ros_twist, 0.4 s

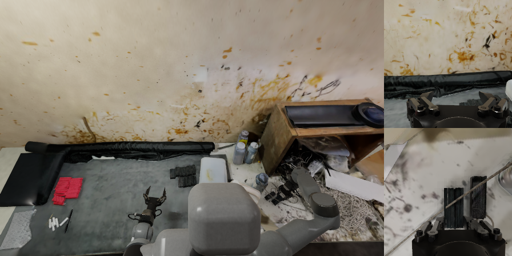R 419 -598 18, -4 7 -100, 85 53 0, 36. L 419 222 225, 96 -12 -24, -13 -99 -2, 89. Camera -113 36 1359, 67 -2 -75, -3 -100 1

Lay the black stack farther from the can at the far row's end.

right_twist: {linear: {x: 0.013, y: -0.015, z: 0.021}, angular: {x: 0.00, y: 0.00, z: 0.01}}
right_gripper: {position: 0.000}
left_twist: {linear: {x: 0.005, y: -0.017, z: 0.001}, angular: {x: 0.00, y: 0.02, z: -0.04}}
left_gripper: {position: 0.089}
